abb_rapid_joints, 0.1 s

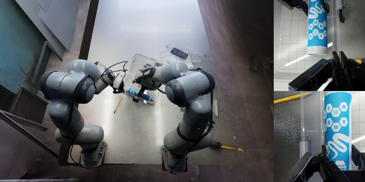R joints 11 19 15 -135 35 146 109, 408 -20 40, -22 36 -91, 87 -36 -35, 48. L joints 2 9 -15 -145 -51 144 -36, 412 111 78, -9 -50 -86, -93 35 -10, 9. Camera -169 -17 1214, 46 1 -89, 5 -100 1
T_ROB_R: MoveAbsJ [10.6,19.4,15.2,-135.2,35.5,145.6,108.7], vmax, fine, tool0;
T_ROB_R: g_MoveTo 48.0;
T_ROB_L: MoveAbsJ [1.8,8.7,-14.8,-145.1,-51.4,143.5,-36.2], vmax, fine, tool0;
T_ROB_L: g_MoveTo 9.0;

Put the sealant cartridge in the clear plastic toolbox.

T_ROB_R: MoveAbsJ [10.6,19.0,15.2,-135.5,35.5,145.4,108.8], vmax, fine, tool0;
T_ROB_R: g_MoveTo 63.0;
T_ROB_L: MoveAbsJ [2.0,6.5,-14.6,-145.3,-49.6,141.6,-37.8], vmax, fine, tool0;
T_ROB_L: g_MoveTo 29.5;
